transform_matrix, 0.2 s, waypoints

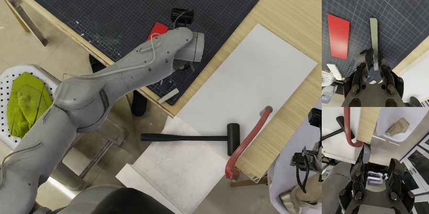R 470 -240 249, 0 -1 -100, 34 -94 1, 69. L 608 227 21, 27 15 -95, 50 -86 1, 13. Camera 205 15 1218, 17 13 -98, 60 -80 0
right matrix: 0.939 0.343 -0.001 0.470 0.343 -0.939 -0.007 -0.240 -0.004 0.006 -1.000 0.249; gripper: 0.069
left matrix: 0.821 0.503 0.268 0.608 0.480 -0.864 0.150 0.227 0.307 0.005 -0.952 0.021; gripper: 0.013

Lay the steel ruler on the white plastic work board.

right gripper: 0.070
left matrix: 0.843 0.488 0.229 0.601 0.466 -0.873 0.144 0.221 0.270 -0.015 -0.963 0.051; gripper: 0.000
